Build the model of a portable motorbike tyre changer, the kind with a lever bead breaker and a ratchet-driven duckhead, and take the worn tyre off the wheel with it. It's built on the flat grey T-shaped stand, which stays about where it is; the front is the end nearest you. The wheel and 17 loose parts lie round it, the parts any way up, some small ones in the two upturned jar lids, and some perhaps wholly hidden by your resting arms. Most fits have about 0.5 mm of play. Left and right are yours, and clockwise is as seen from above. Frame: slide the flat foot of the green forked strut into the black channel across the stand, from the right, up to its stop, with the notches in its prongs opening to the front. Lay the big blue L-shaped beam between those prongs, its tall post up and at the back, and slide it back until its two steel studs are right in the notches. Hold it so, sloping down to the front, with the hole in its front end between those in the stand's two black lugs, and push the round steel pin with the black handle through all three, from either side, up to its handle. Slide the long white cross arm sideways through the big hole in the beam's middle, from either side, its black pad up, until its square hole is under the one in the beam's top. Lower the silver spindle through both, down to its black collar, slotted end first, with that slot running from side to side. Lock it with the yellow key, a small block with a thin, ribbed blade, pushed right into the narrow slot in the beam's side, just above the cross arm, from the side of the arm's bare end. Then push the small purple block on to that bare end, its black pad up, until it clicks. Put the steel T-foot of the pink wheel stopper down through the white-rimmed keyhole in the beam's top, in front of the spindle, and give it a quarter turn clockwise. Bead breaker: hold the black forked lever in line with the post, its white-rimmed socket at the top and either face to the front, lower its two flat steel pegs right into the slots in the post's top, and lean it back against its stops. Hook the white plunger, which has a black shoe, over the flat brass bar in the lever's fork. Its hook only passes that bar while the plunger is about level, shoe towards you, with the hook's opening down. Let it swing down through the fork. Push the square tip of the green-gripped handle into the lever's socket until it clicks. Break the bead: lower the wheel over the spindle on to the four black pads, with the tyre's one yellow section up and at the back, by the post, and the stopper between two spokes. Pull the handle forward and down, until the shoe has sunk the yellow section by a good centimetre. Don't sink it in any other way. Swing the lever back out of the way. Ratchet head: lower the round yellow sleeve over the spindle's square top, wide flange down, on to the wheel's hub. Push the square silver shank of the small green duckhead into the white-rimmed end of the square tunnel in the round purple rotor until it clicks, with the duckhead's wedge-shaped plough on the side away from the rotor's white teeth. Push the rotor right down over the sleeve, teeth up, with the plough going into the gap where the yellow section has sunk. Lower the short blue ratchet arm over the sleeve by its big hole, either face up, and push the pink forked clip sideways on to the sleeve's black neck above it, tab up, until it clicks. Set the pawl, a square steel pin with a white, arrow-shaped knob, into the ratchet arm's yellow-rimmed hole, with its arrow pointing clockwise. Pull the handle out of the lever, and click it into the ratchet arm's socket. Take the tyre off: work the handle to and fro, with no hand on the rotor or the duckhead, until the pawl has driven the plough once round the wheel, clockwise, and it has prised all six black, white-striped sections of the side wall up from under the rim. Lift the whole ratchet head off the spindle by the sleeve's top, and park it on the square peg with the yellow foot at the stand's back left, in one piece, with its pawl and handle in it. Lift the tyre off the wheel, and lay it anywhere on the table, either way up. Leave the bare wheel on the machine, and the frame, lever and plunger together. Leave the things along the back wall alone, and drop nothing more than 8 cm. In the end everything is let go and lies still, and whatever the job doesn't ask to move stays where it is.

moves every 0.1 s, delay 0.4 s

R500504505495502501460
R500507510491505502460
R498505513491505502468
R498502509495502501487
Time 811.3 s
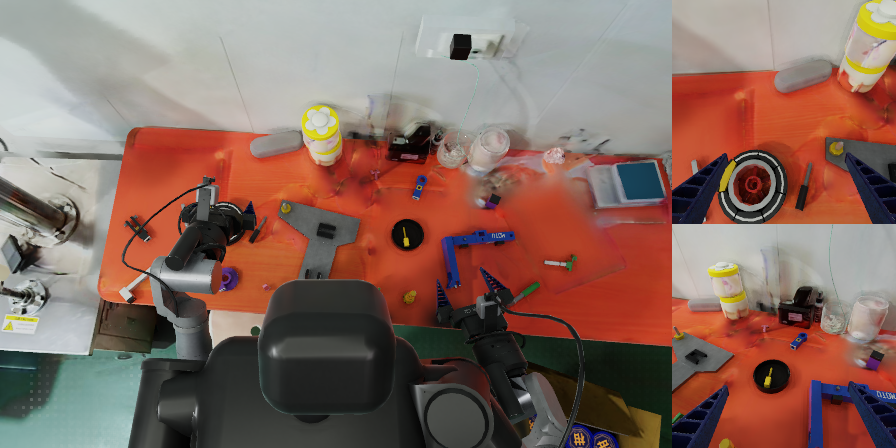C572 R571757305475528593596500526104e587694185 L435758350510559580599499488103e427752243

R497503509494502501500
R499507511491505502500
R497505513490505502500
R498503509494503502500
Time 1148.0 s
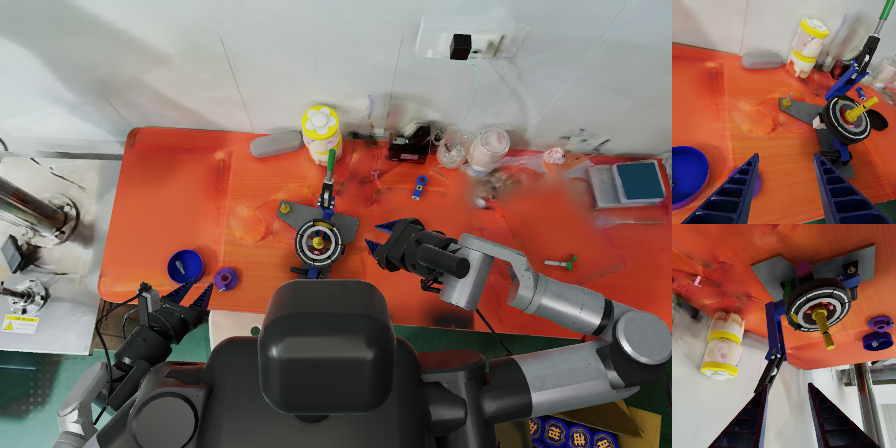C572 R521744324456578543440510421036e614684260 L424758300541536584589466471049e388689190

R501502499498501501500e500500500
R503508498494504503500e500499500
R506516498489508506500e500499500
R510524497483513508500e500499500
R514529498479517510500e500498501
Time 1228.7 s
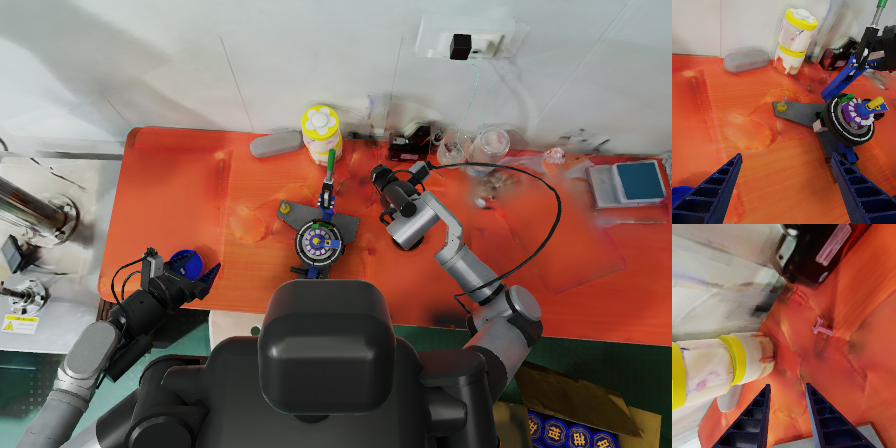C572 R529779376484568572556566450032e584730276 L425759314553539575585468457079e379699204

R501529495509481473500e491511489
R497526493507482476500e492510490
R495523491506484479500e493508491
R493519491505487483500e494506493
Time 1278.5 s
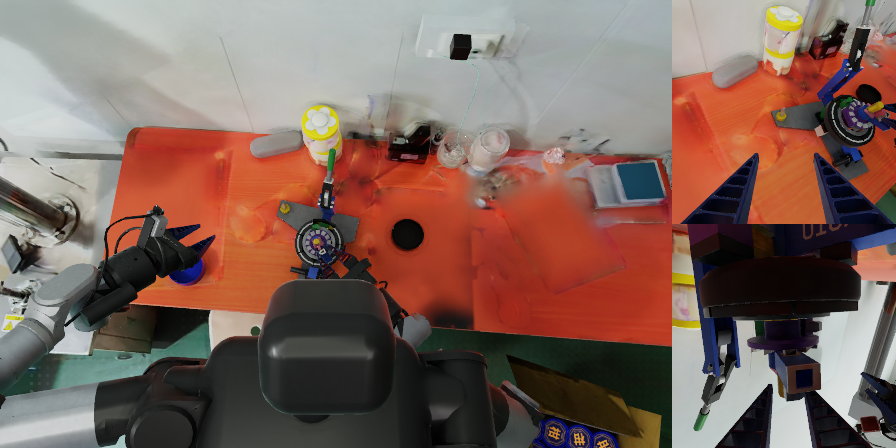C572 R492771323436511576426516435028e583741228 L426749328560549563579478443049e369672234

R504499496500500500522
R508499491500500500522
R509499489500500500512
R509498489
R509498489
R505499493
R505482493503499495500
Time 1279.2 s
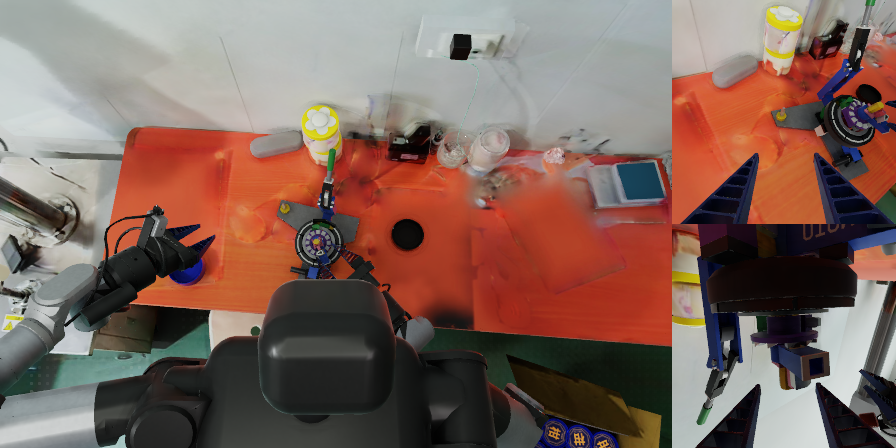C572 R494771321436511576426517435049e585739227 L426749328560549563579478443049e369672234

R507464490506497490500
R506450495508497488500
R503445500509496486500
R502463502506498493500
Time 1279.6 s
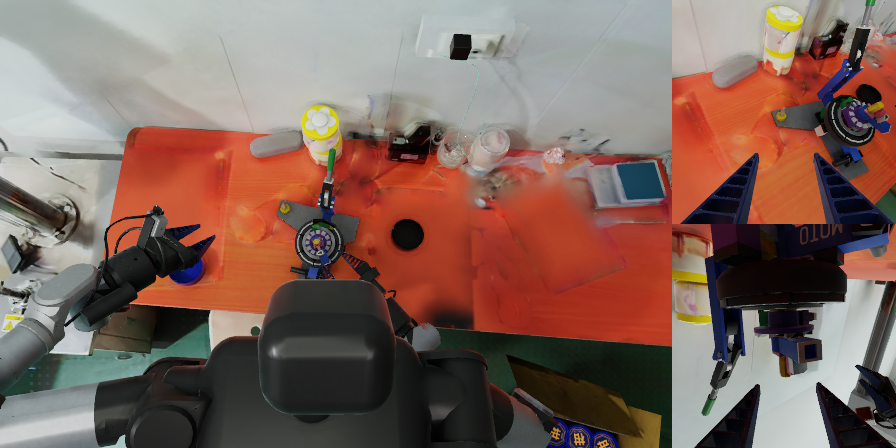C572 R496769317436512576426518435050e588736224 L426749328560549563579478443049e369672234

R502486502
hold
hold
R501501501499501500500e498501498
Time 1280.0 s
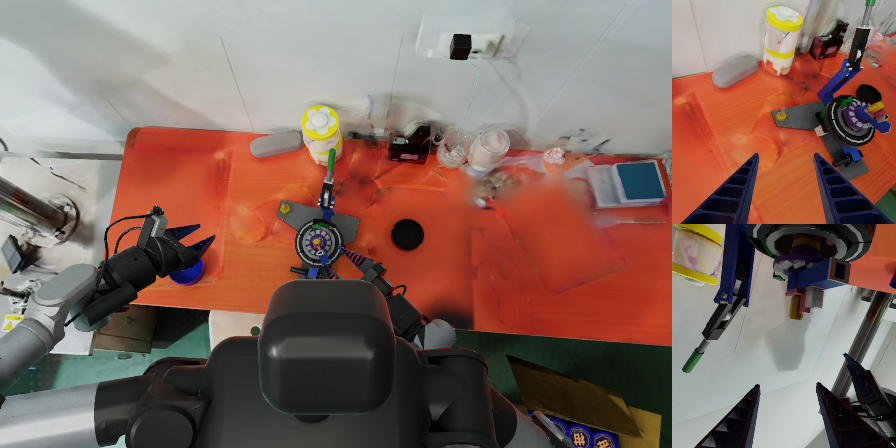C572 R498752315434515574435537434050e591731216 L426749328560549563579478443049e369672234

R504503501496502502500e499500497
R508504502492503506500e501498497
R511506502489503509500e502496496
R514509501486504511500e503494495
R518512501482506513500e501493491
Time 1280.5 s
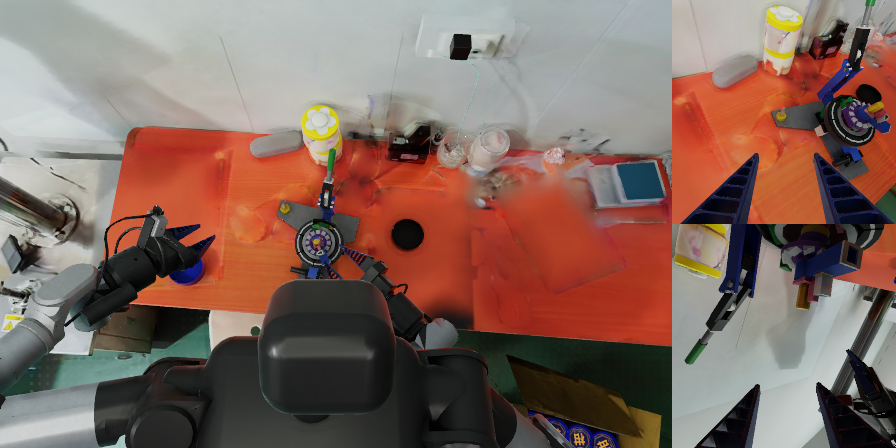C572 R498751315434515574434536434050e590730214 L426749328560549563579478443049e369672234

R520513500479508516500e500493488
R522512499477509519500e501491488
R524513498476510521500e502489489
R526514497474511522500e503488488
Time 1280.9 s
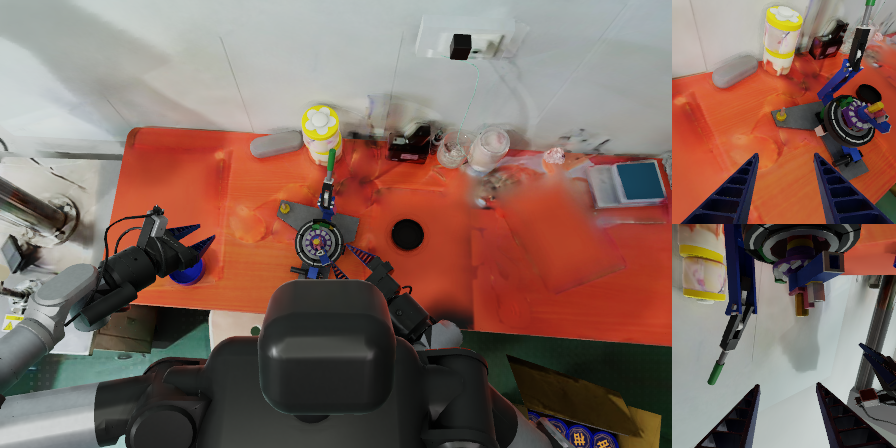C572 R503753316436519574427513433050e591728213 L426749328560549563579478443049e369672234

R527514496473512524500e502487488
R528513495473513526500e503486488
R529513493471515528500e502485487
R530512492471516529500e502484487
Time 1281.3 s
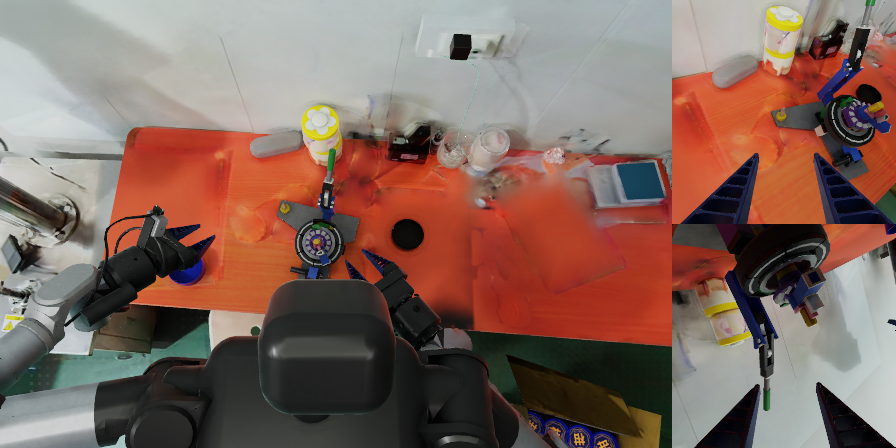C572 R512759315439527574421468447050e592724208 L426749328560549563579478443049e369672234

R529509491472517530500e502483487
R528508490472518531500e502482488
R528506490473518531500e502481489
R527504489474518531500e502481489
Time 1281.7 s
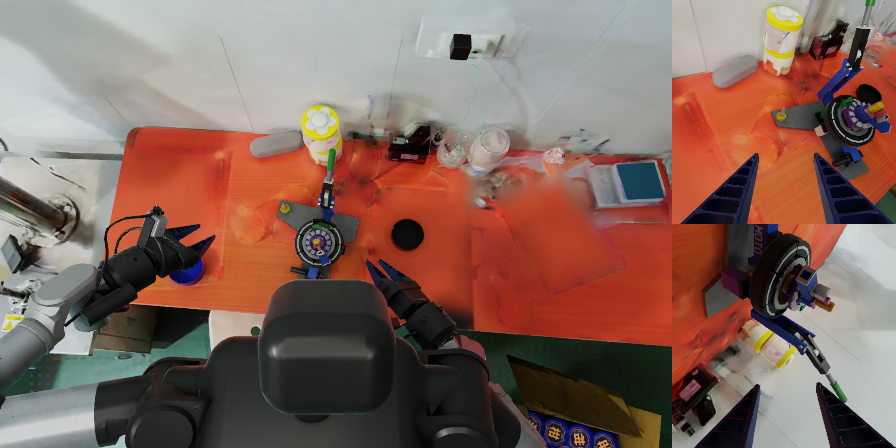C572 R524764313441535573438423487050e593718203 L426749328560549563579478443049e369672234

R526502489474519532500e501481490
R524501489475520532500e501481490
R523498490477520531500e501480491
R522497490478519530500e501480492
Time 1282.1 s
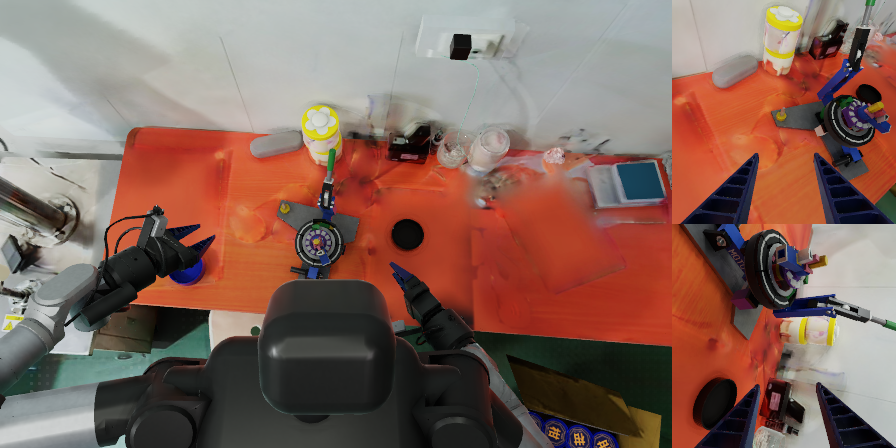C572 R535767309444538573483408535050e594711198 L426749328560549563579478443049e369672234

R520495492480519529500e501481493
R519494493481518529500e500482494
R517493493482517528500e500483495
R517493494484517525500e500483495
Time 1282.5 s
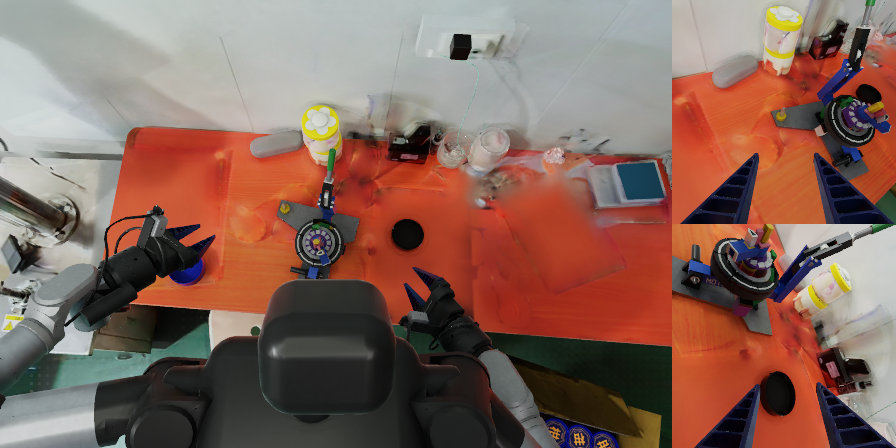C572 R545767305447539575538432563050e594703194 L426749328560549563579478443049e369672234

R514492494486516523500e500483496
R512491495487514522500e500485497
R511492497489512520500e500487498
R510492498491511517500e500489498
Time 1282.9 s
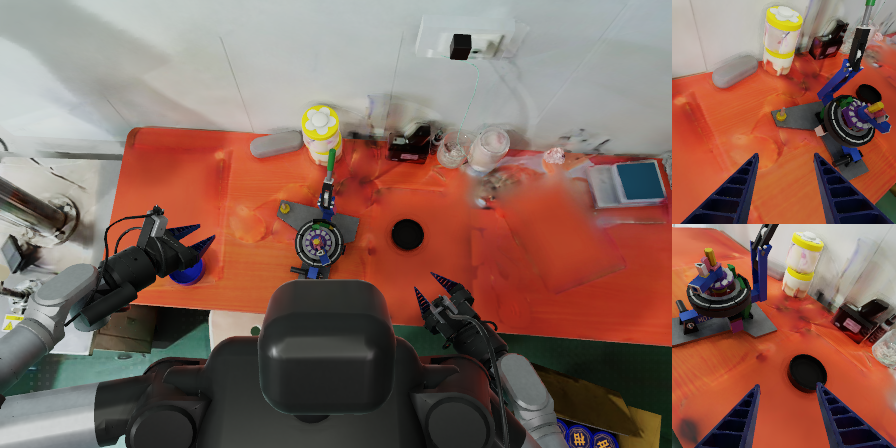C572 R552764302451539578576476560050e595696192 L426749328560549563579478443050e369672234

R508494498492509514500e500490498
R506494498494507511500e500492499
R504495499496505508500e500495499
R502497499498502504500e500497499
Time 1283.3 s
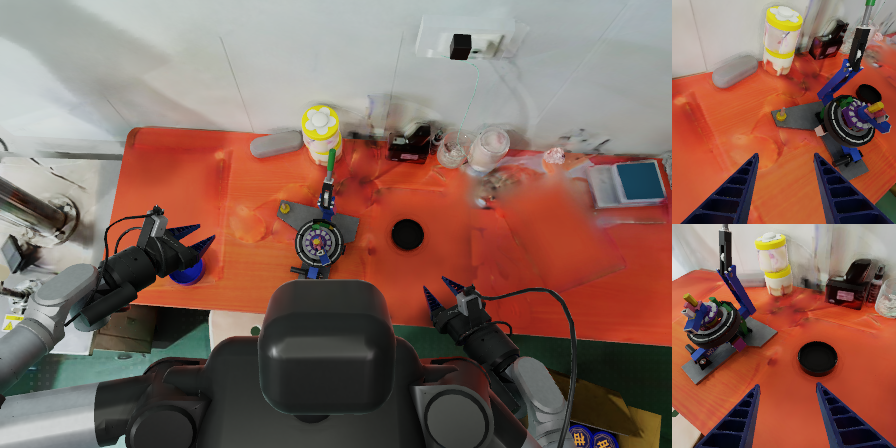C572 R558761301455539580589512543050e595690191 L426749328560549563579478443050e369672234

Re500499500
hold
hold
hold
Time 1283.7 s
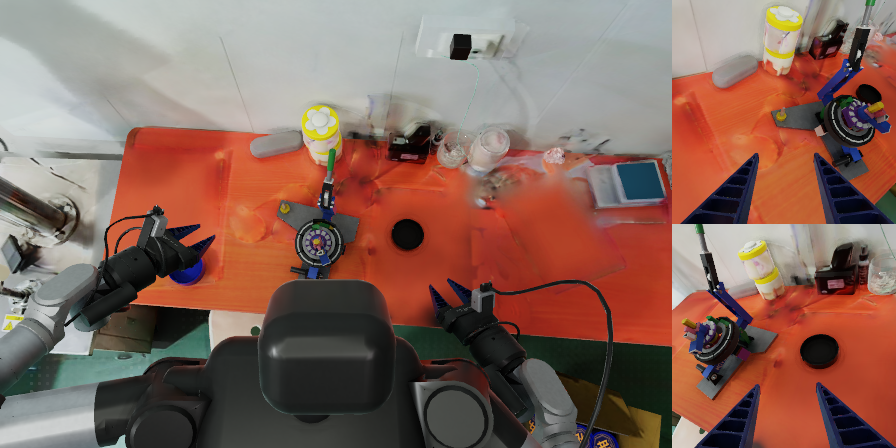C572 R560759300457539581590529533050e595688191 L426749328560549563579478443050e369672234

hold
L517487506496497494487
L534475512493495487487
L544469513493495485492
L542469514493494486500
L543469513493495486500
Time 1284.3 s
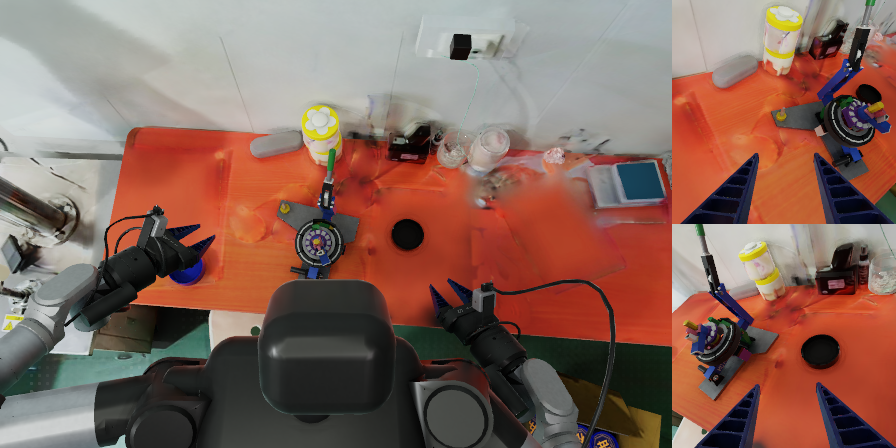C572 R560759300457539581590529533050e595687191 L426749328560549563579478443050e369672234

L543469513493495485500
L543468514493495485500
L545466515493494485500
L550463516492494483500e502521529
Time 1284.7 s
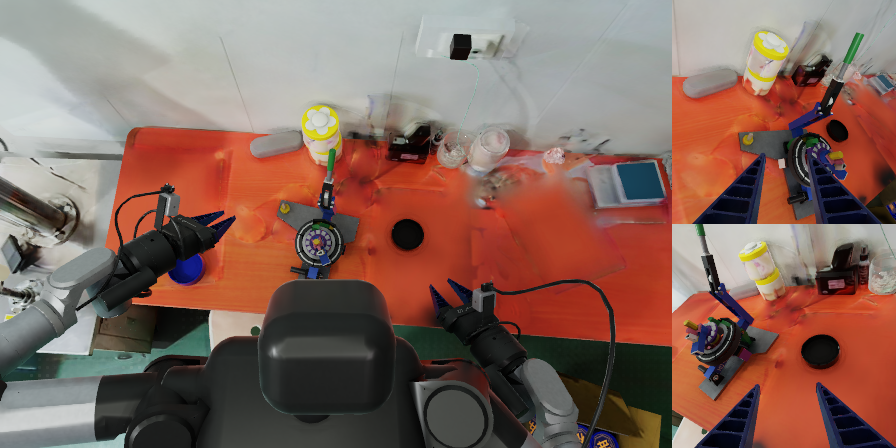C572 R560759300457539581590529533050e595687191 L443736334563543564577453456038e369670241

L555460517491494481500e503532535
L541472510494497488500e503524527
L521487501499501496500
L503499499
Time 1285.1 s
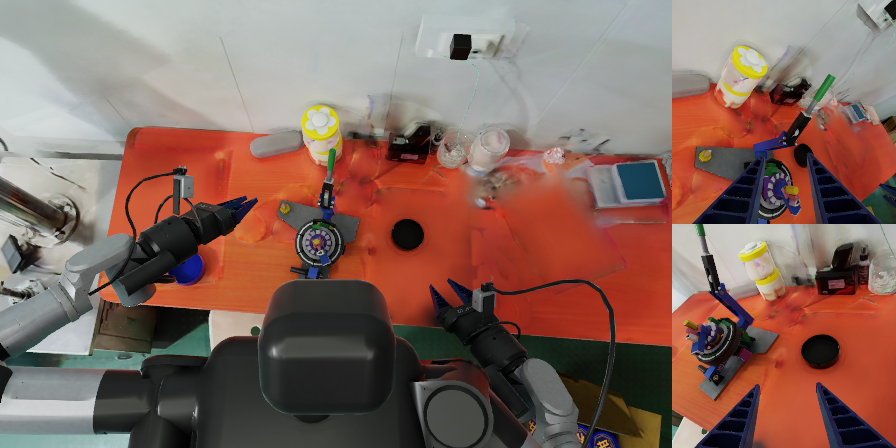C572 R560759300457539581590529533050e595687191 L457726340565537566570436467038e369672249

hold
hold
hold
hold
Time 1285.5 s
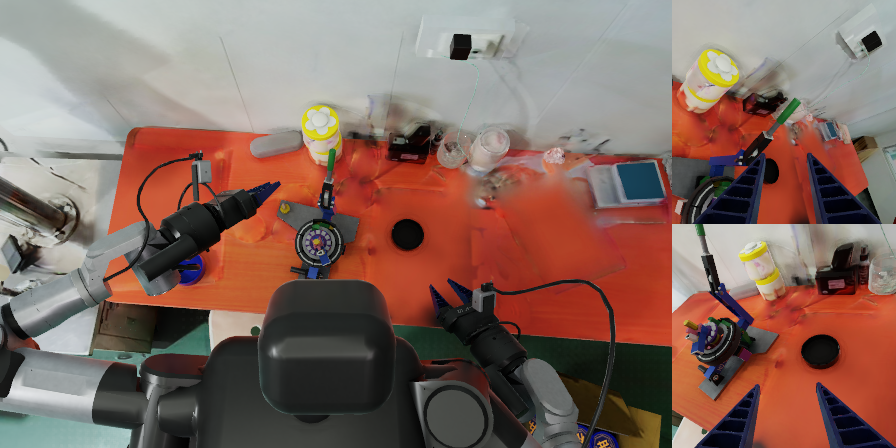C572 R560759300457539581590529533050e595687191 L468717344567532567562426474038e370680257

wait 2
Le500502500
L501502501498499498500e500505501
L502504502497497497500e500508503
L501506504496496496500e501512504
L503507504494496494500e501515505
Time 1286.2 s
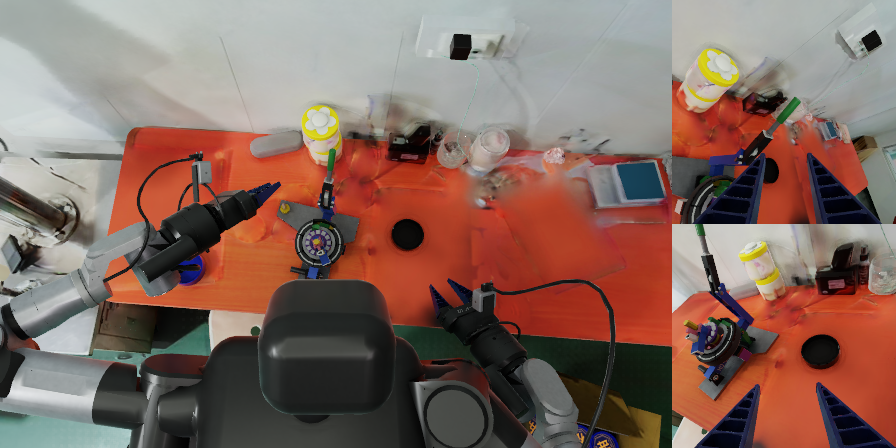C572 R560759300457539581590529533050e595687191 L468717344567532567562426474038e370680257

L503510506493494492500e502519506
L504512507492493491500e503522507
L506512507491492490500e505525507
L506512509490491489500e506527508
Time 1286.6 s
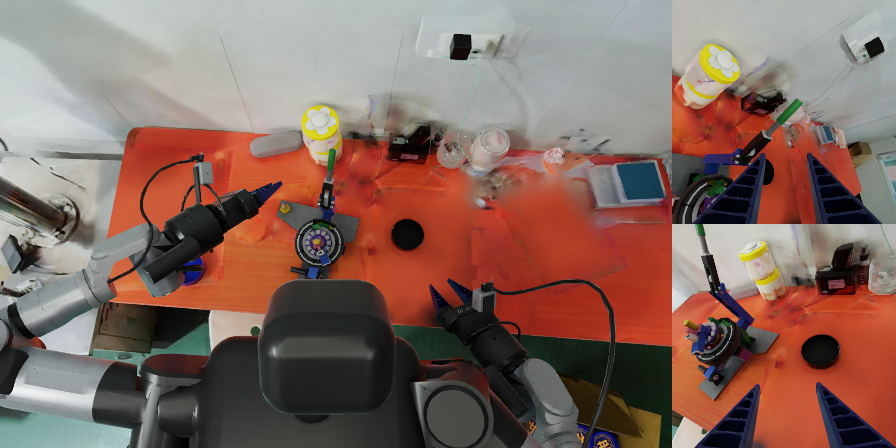C572 R560759300457539581590529533050e595687191 L469719344566532568558421480038e370684258

L508512509490490487500e508529508
L508512510490489486500e510530508
L510512509489489485500e512532508
L511511509488489484500e515533508
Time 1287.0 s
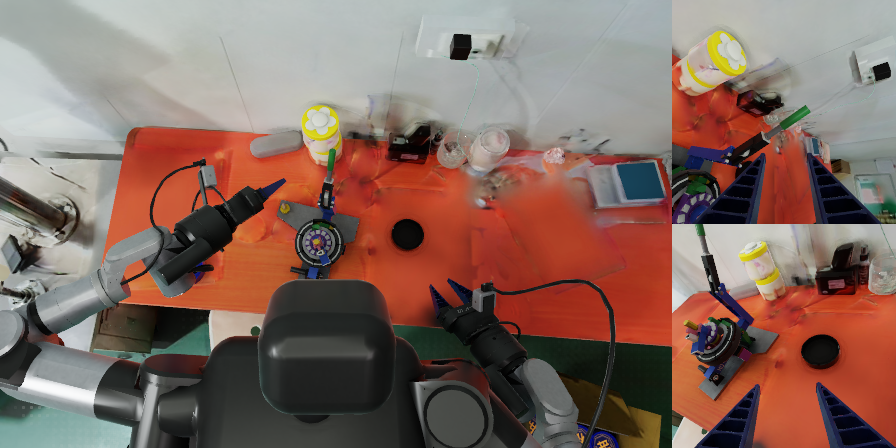C572 R560759300457539581590529533050e595687191 L471724347563531571547412497038e372693260

L513510509488488482500e517534508
L513509509489487481500e519533507
L514507508489487480500e522533507
L515505508489487479500e524532506
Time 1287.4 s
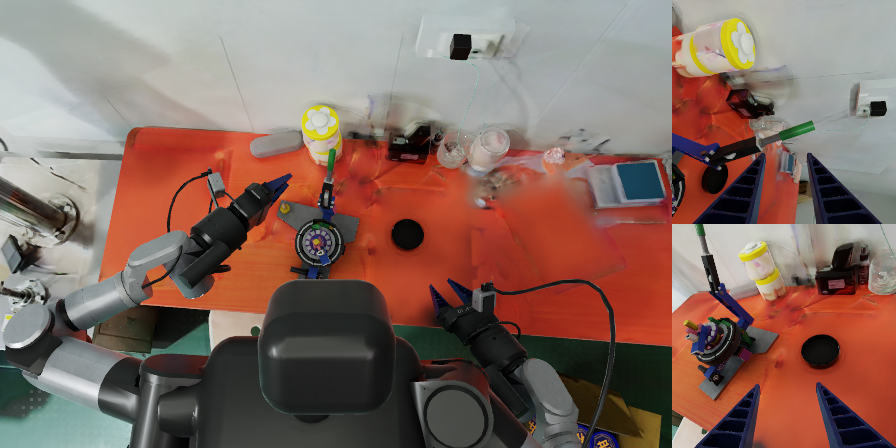C572 R560759300457539581590529533050e595687191 L475728351558529576526405517038e376706263

L515503507489487478500e526531505
L515502505489487478500e528529504
L514500504490487477500e529527503
L515498503490488477500e530525503
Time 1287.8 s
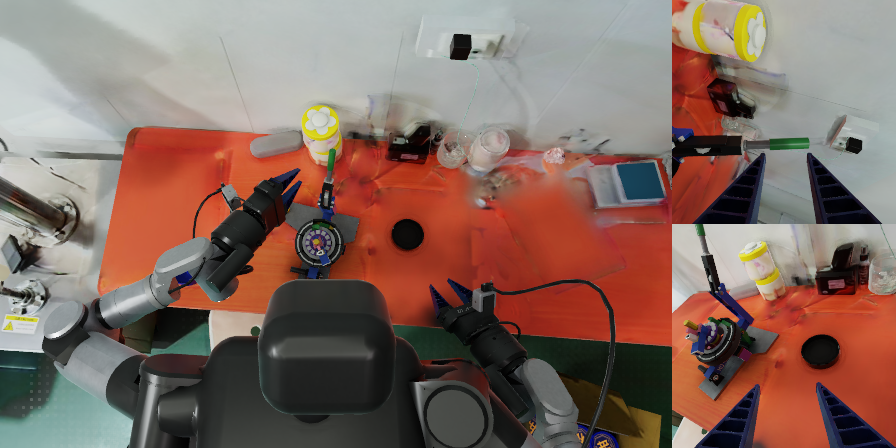C572 R560759300457539581590529533050e595687191 L480731355551526582492406535038e384720266

L514498502490488477500e531523502
L513495502492488476500e531521501
L512494500492488477500e531518500
L510494498492489478500e530516500
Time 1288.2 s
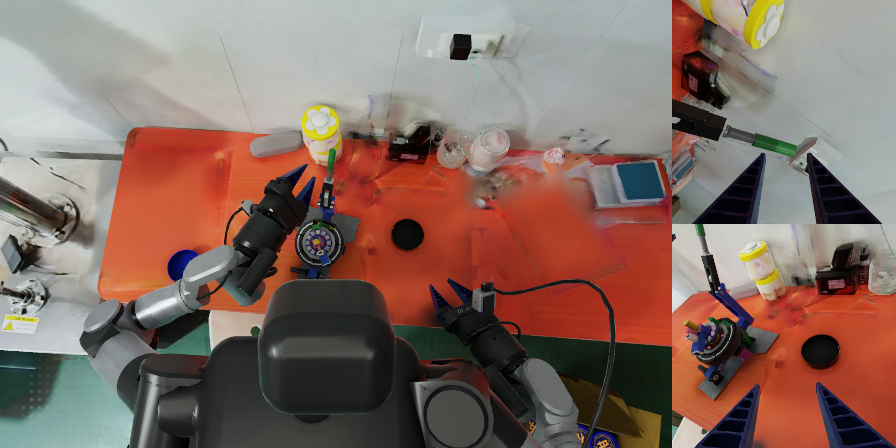C572 R560759300457539581590529533050e595687191 L486731357542523588454422542038e396731268

L510493498494490478500e528513499
L508494498494491480500e527512498
L508495496494492482500e526510498
L506494496495492482500e523508498
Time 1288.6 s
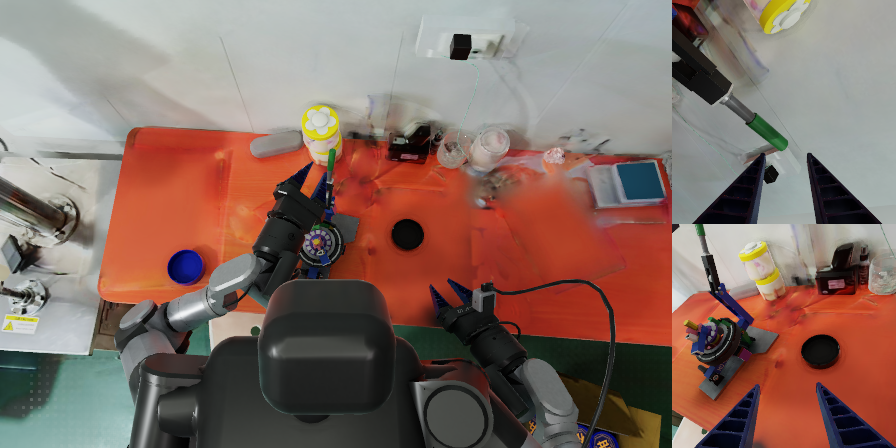C572 R560759300457539581590529533050e595687191 L491728357534520592423449539038e409740268

L505495496496493485500e520506498
L504496497497494488500e517505498
L503497498497496490500e514503499
L503498498498497493500e510502499
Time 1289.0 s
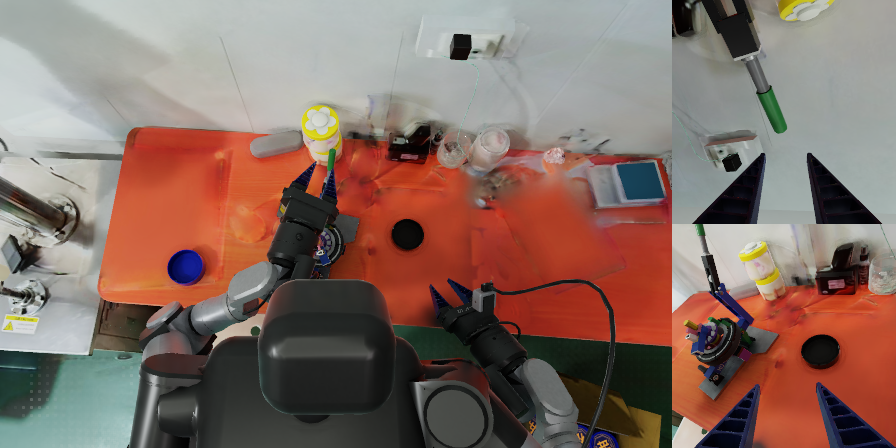C572 R560759300457539581590529533050e595687191 L494725357527518595408475531038e418744268

L501498499499498496500e506501499
Le502500500
hold
hold
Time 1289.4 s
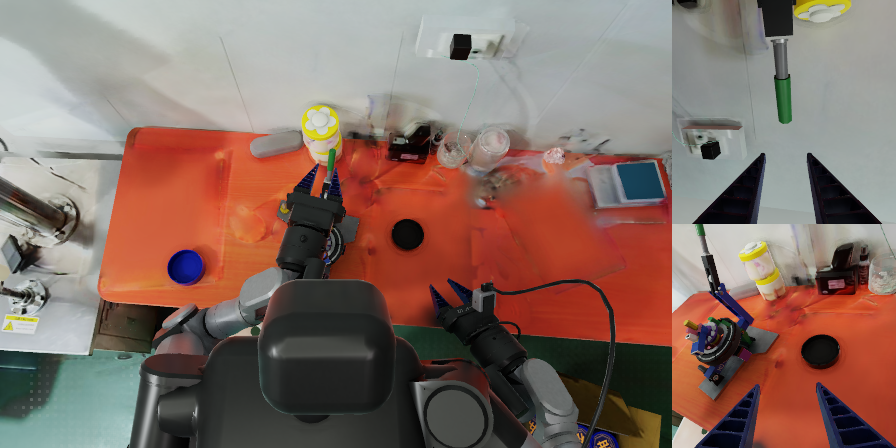C572 R560759300457539581590529533050e595687191 L495722355522517596403496523038e426746267

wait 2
L500516499
L499531498
L498534497498500502500
L500526504
L502519511e506505489
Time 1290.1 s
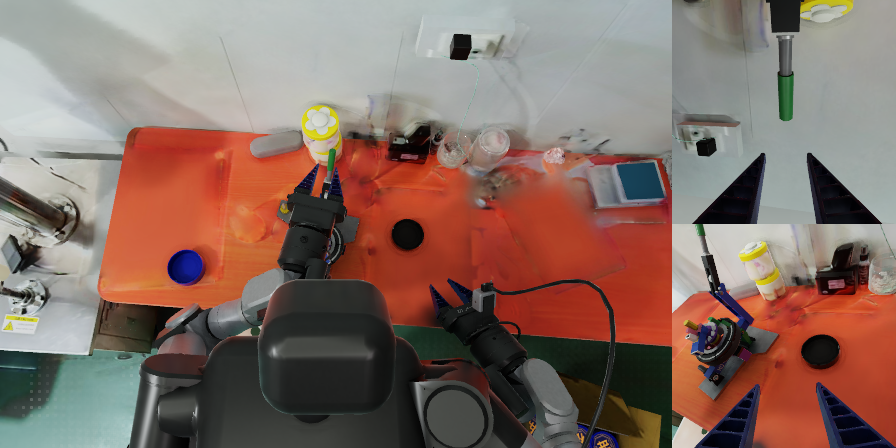C572 R560759300457539581590529533050e595687191 L496722355522517596402499522038e427747267

L500514509e508505488
L500508510
L501504512
L502503512
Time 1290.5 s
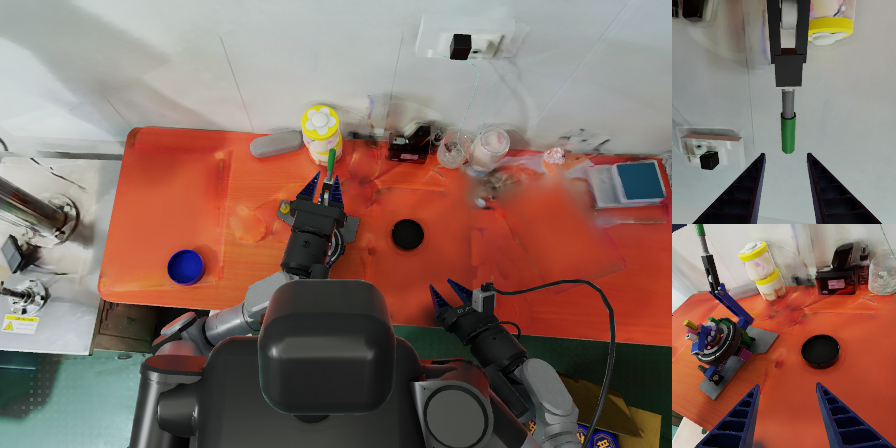C572 R560759300457539581590529533050e595687191 L496733356522517596403498523038e425748262

L502502507
L502501506e507502498
L502501506e508502498
L500503506
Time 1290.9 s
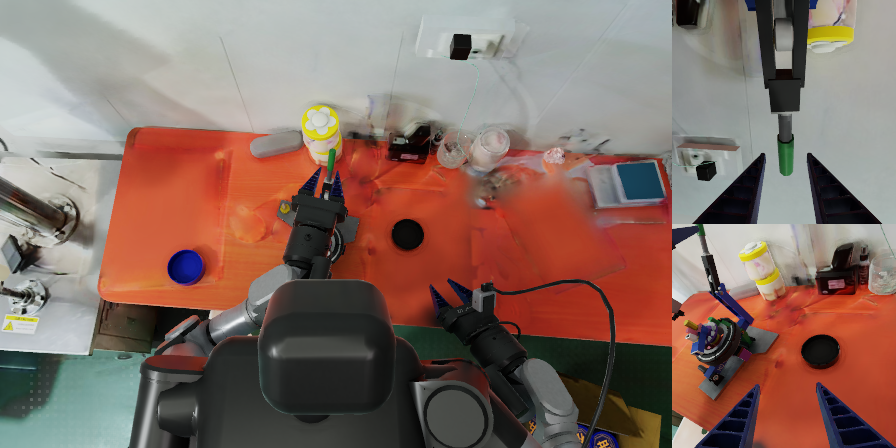C572 R560759300457539581590529533050e595687191 L496736360521518596403498522038e427749261

L501503506
L502501506
L502501506
L501501505
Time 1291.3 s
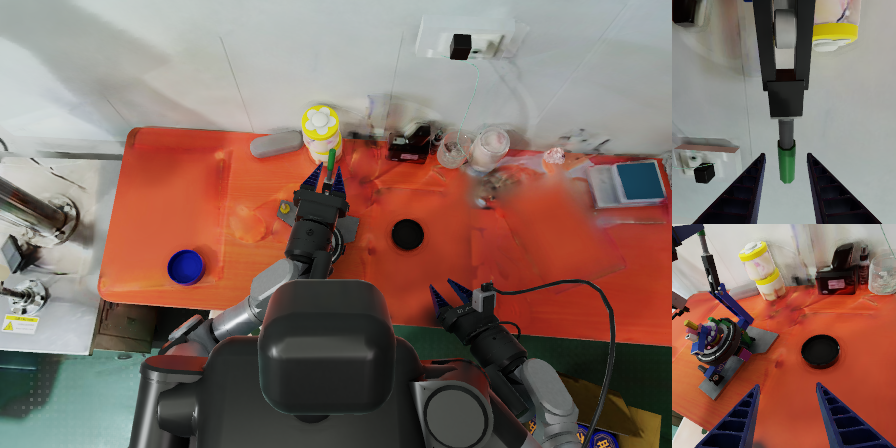C572 R560759300457539581590529533050e595687191 L497736363521518596403498522038e429749262

L501501503
hold
hold
hold
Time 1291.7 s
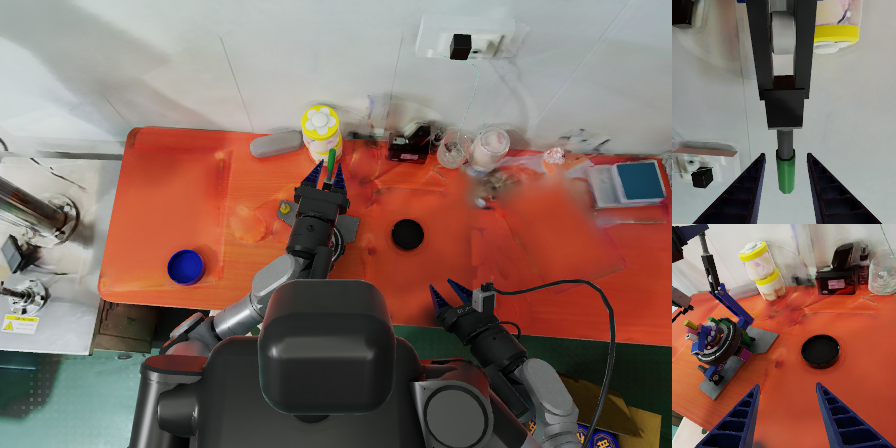C572 R560759300457539581590529533050e595687191 L497737365521518596402498522038e430749263

hold
L500500500499500500462
L500500500499500500462
L500499500500500500476
L500499499500500500486
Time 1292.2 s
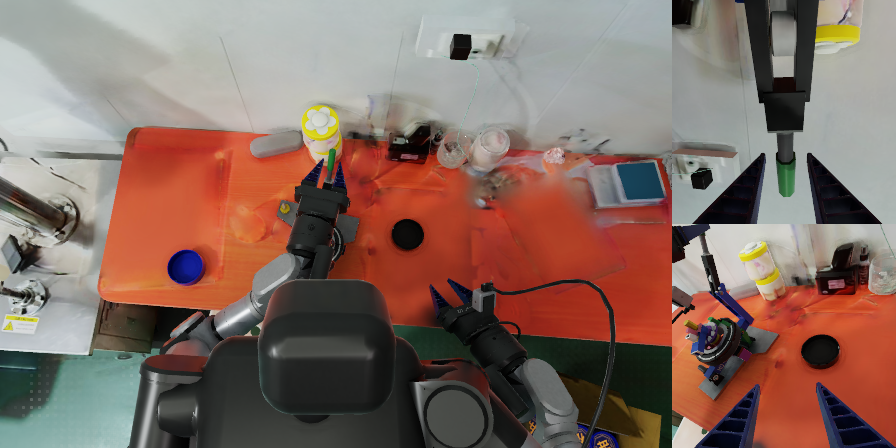C572 R560759300457539581590529533050e595687191 L498737365521518596402498522038e430749263

L500499499500500500486
L500500500500500500486
hold
hold
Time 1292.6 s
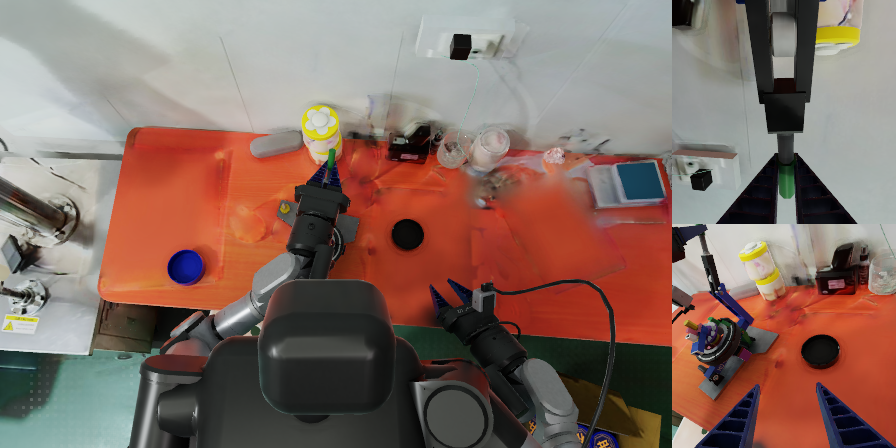C572 R560759300457539581590529533050e595687191 L498737365521519596402498522014e430748263

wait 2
L501488505
L503476511
L503465514
L503467512501501501490
L502460508501506504490e488478536
L501452504501510507490e478469543
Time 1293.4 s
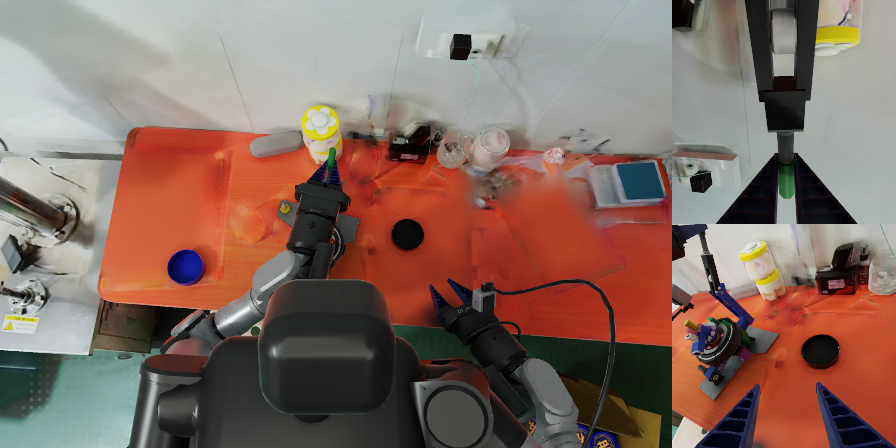C572 R560759300457539581590529533050e595687191 L498735367521520596403498522014e430747266

L499464503502506505490
L500485501
hold
hold
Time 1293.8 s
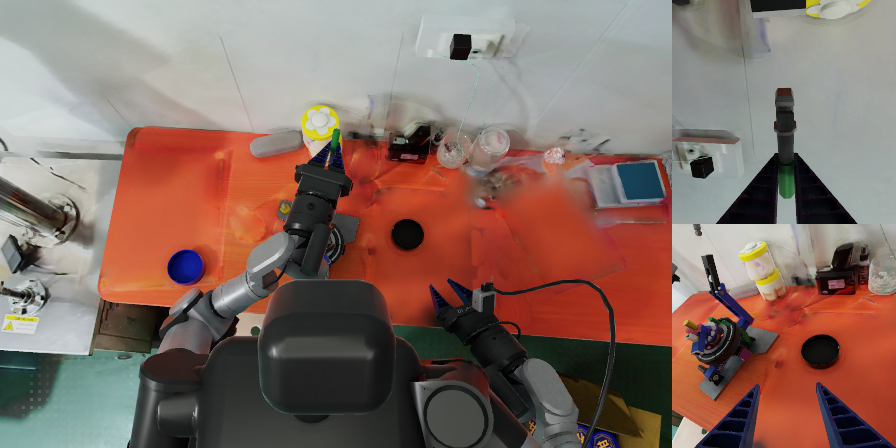C572 R560759300457539581590529533050e595687191 L499721370527521594404494528014e430742276

hold
L501501499500501501490e500499501
L508504497500503504490e500498502
L517508492499506507490e500496505
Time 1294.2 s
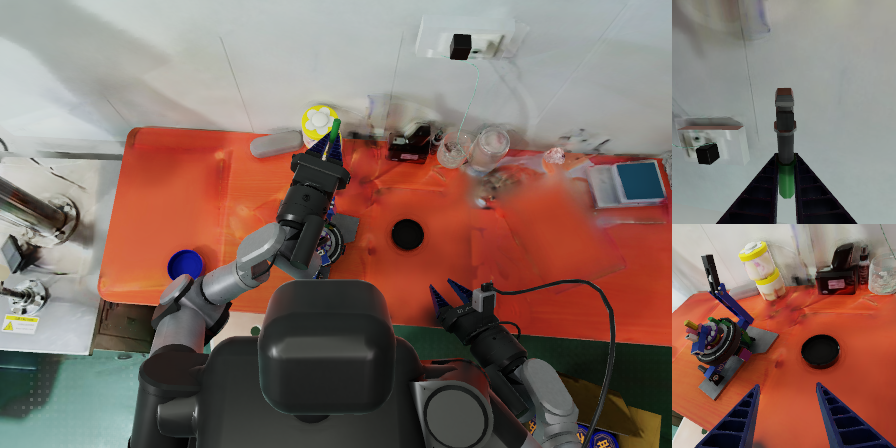C572 R560759300457539581590529533050e595687191 L499715371529520593405491531014e427737282

L525512487499510511490e500494507
L531516483499514514490e500492509
L535520479499516517490e500491510
L537524473499518520490e501489512
L538529468500521522490e501487513
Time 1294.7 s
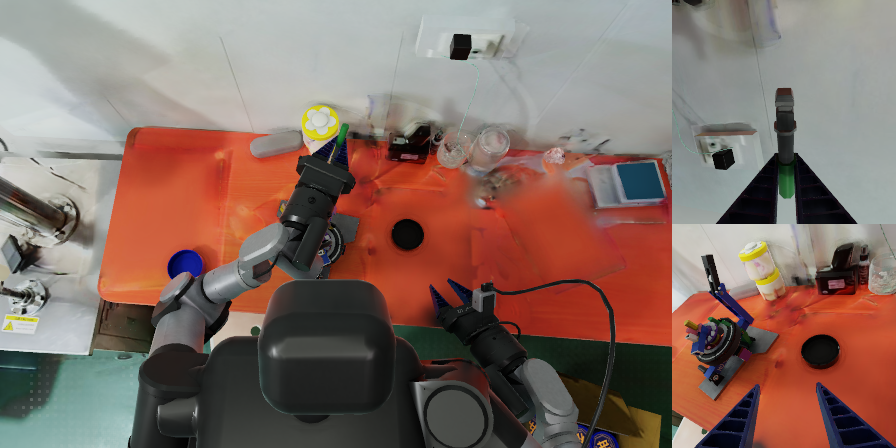C572 R560759300457539581590529533050e595687191 L505717368534524591409485538015e427736283

L535533464501523523490e500486513
L531538459501525525490e500485514
L525541456501526526490e501483514
L517543454501527526490e501482514
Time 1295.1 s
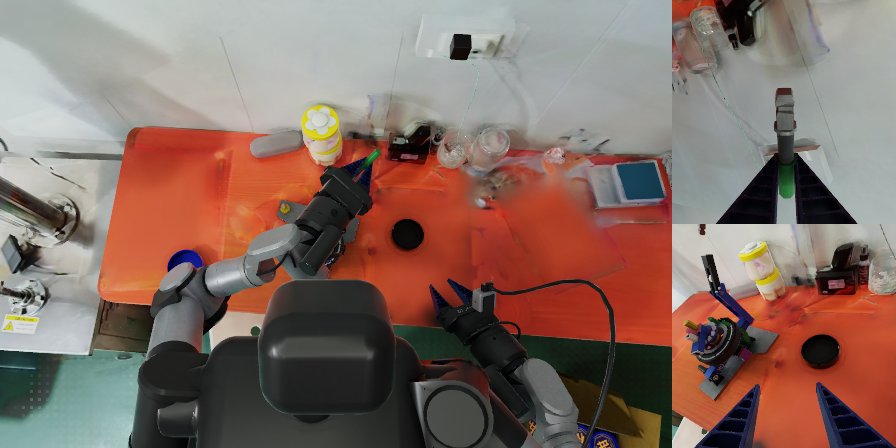C572 R560759300457539581590529533050e595687191 L518725360546535582425467556015e427733287

L508545453501528527490e500481514
L500546454501529526490e501481513
L492545455501529525490e500480513
L484543457500528524490e501480512
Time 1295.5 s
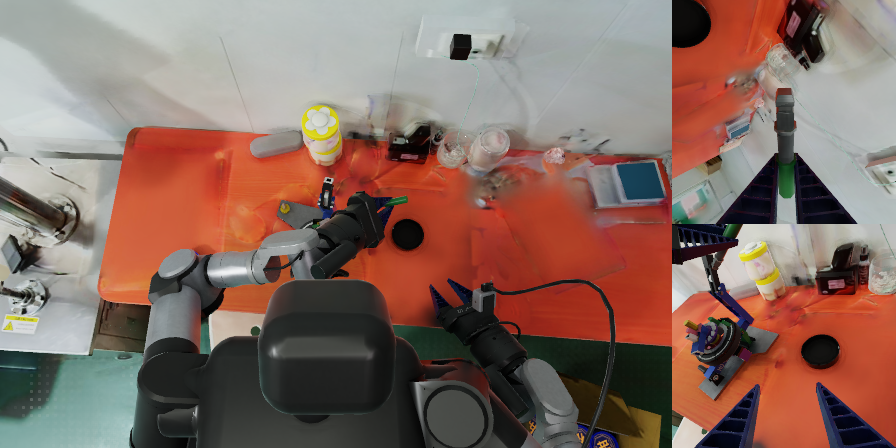C572 R560759300457539581590529533050e595687191 L532743340558556559473444579015e427726293

L477539459500528523490e502480511
L471535464499526522490e501480510
L468531468498524520490e501481509
L466526472497522518490e501482508
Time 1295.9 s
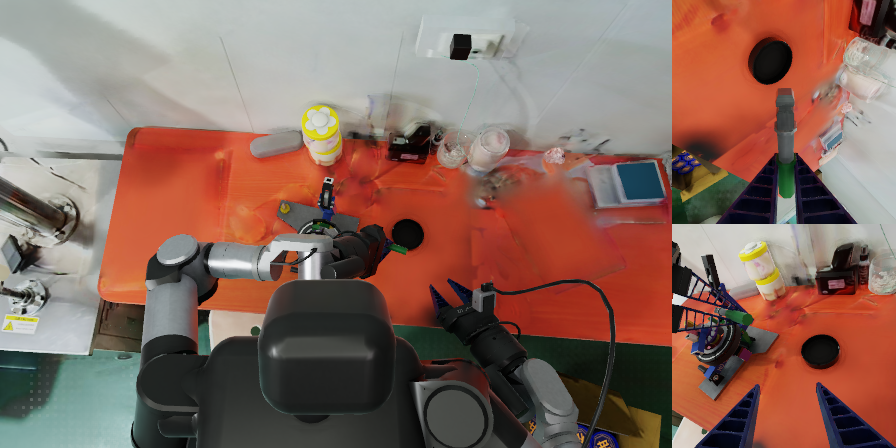C572 R560759300457539581590529533050e595687191 L532763319553577535530445578015e428718298

L465521475496520516490e500483507
L467516479496518514490e500484506
L469513483496516512490e500485505
L473510487496513510490e500487504
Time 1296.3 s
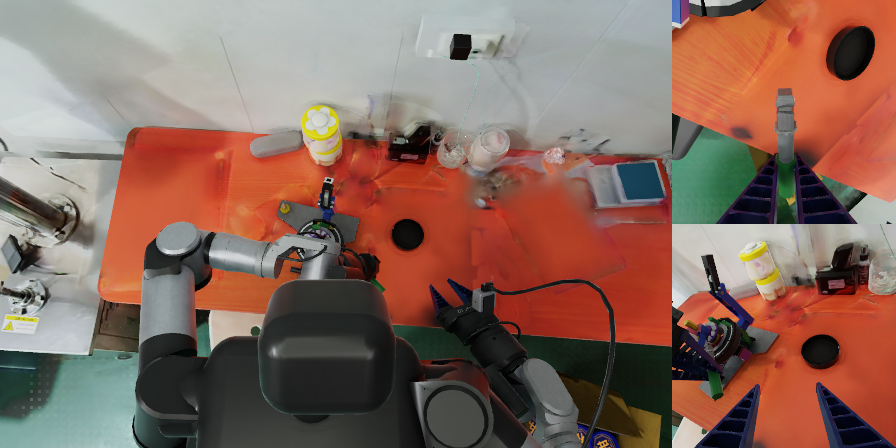C572 R560759300457539581590529533050e595687191 L520777303536592514572463559015e428711302

L479506491497509507490e499490503
L484504494498506505490e499493502
L490502496498504503490e499496501
L496501499e500498500
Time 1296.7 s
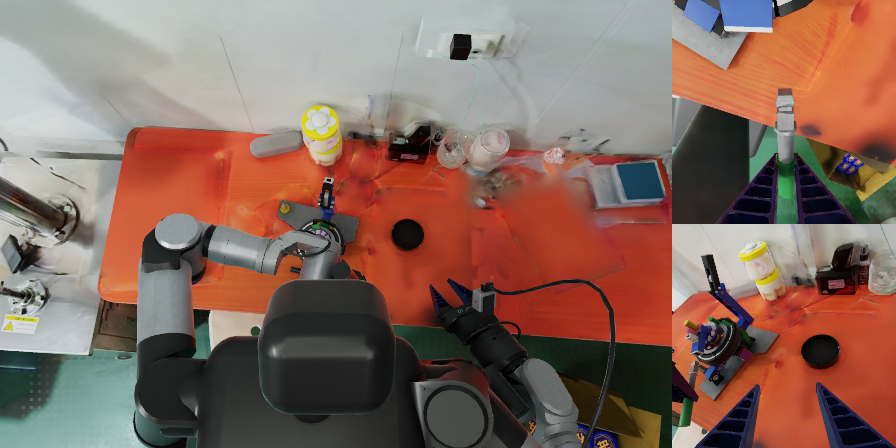C572 R560759300457539581590529533050e595687191 L509783294522598501589480541015e428705304

L499500502
hold
hold
hold
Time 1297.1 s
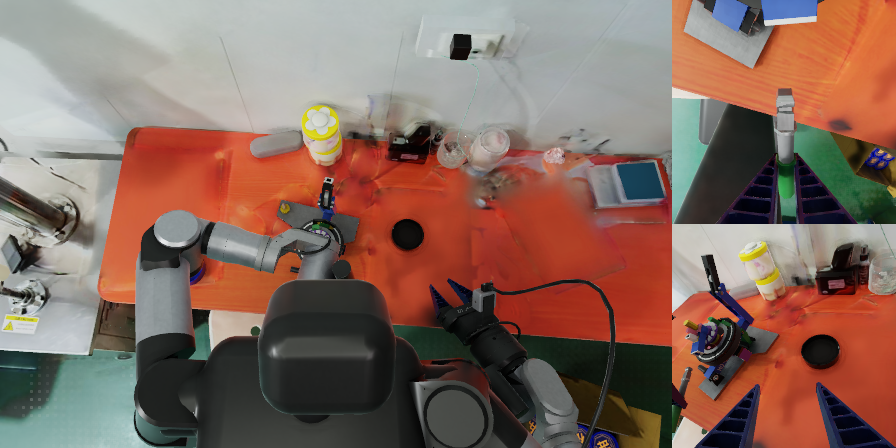C572 R560759300457539581590529533050e595687191 L502785290514599495594488531015e428702305

L500501503501499500490
L500501505502498500490
L500502506
L500502505502499500490
L500502506503498500490
L500501505
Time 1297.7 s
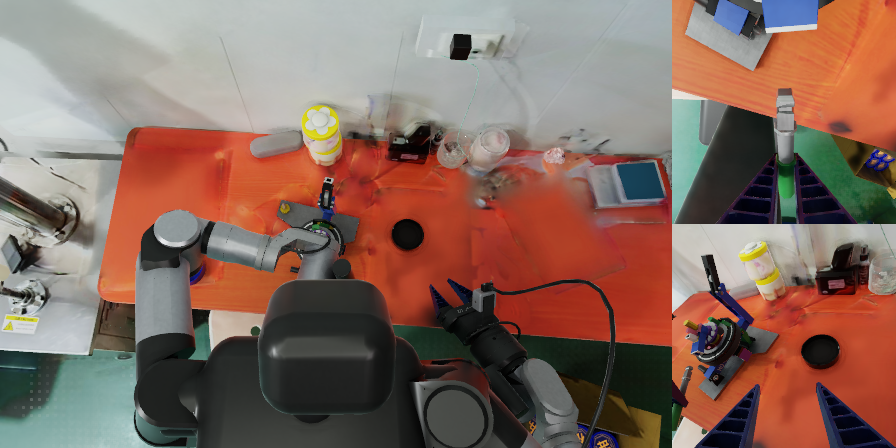C572 R560759300457539581590529533050e595687191 L502785291514599496594488532015e428702305

L500501504502499500490
L500502506
L500502505502499500490
L501502505502498500490
